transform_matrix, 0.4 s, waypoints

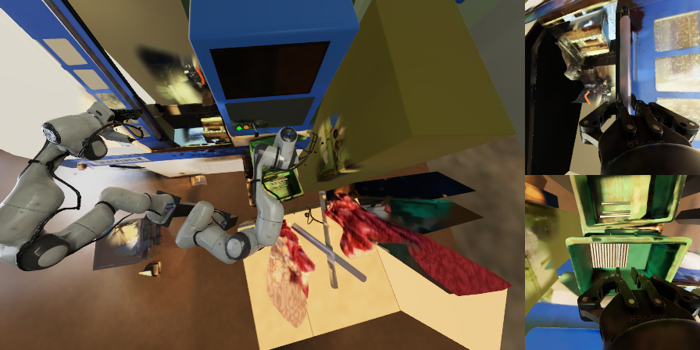R 532 -513 298, 14 8 -99, -48 88 0, 29. L 458 246 491, 77 5 -64, -11 99 -6, 24. Camera 173 -532 1161, 23 7 -97, 30 -95 0
right matrix: -0.865 -0.480 0.143 0.532 -0.474 0.877 0.075 -0.513 -0.162 -0.003 -0.987 0.298; gripper: 0.029
left matrix: -0.634 -0.112 0.765 0.458 -0.117 0.992 0.048 0.246 -0.764 -0.059 -0.642 0.491; gripper: 0.024

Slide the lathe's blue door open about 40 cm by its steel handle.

right matrix: -0.866 -0.480 0.143 0.533 -0.474 0.877 0.075 -0.514 -0.161 -0.003 -0.987 0.298
left matrix: -0.622 -0.127 0.773 0.448 -0.149 0.988 0.043 0.267 -0.769 -0.088 -0.633 0.490; gripper: 0.000
